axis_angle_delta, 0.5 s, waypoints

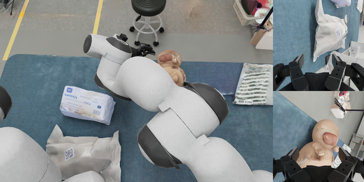R 607 27 131, 27 -68 -68, 39 -57 72, 85. L 136 525 102, 5 -79 -61, -2 -61 79, 62. Camera 16 50 1009, 44 2 -90, 5 -100 0

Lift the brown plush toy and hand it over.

right position: 3.0 -3.3 -1.6; rotation: -0.31 -0.69 -0.66 15.5; gripper: 8.5
left position: 0.0 0.0 0.0; rotation: -0.53 0.82 0.19 0.1; gripper: 6.2
